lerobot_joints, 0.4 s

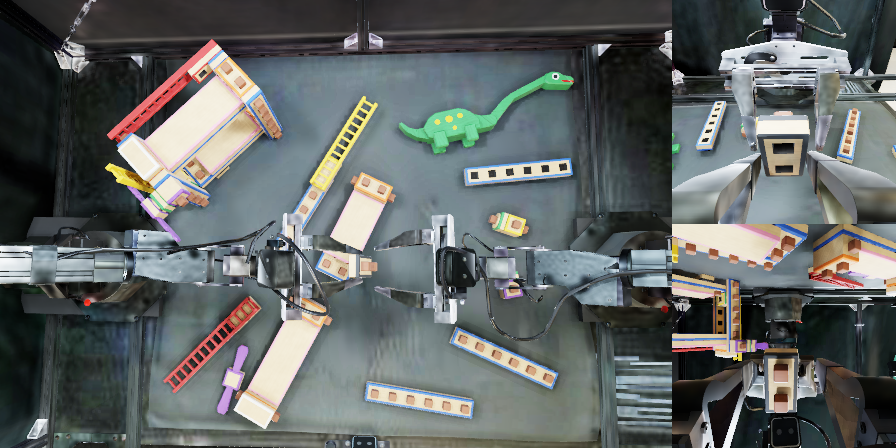R joints -1 -8 51 0 -27 1, -2 -26 180, 0 96 -29, -100 0 0, 52. L joints 0 -5 51 0 -33 0, 1 16 188, -1 -98 -22, -100 1 -1, 30. Camera -6 5 862, 10 6 -99, 0 -100 -6
{"right_j1.pos": -1.0, "right_j2.pos": -7.8, "right_j3.pos": 51.1, "right_j4.pos": -0.4, "right_j5.pos": -27.2, "right_j6.pos": 0.6, "right_grip.pos": 86, "left_j1.pos": 0.4, "left_j2.pos": -5.0, "left_j3.pos": 50.5, "left_j4.pos": -0.1, "left_j5.pos": -33.0, "left_j6.pos": 0.4, "left_grip.pos": 50}

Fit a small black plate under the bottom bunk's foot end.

{"right_j1.pos": -1.3, "right_j2.pos": -12.1, "right_j3.pos": 54.2, "right_j4.pos": -0.6, "right_j5.pos": -25.3, "right_j6.pos": 0.8, "right_grip.pos": 88, "left_j1.pos": 0.4, "left_j2.pos": -5.0, "left_j3.pos": 50.5, "left_j4.pos": -0.1, "left_j5.pos": -33.0, "left_j6.pos": 0.4, "left_grip.pos": 0}
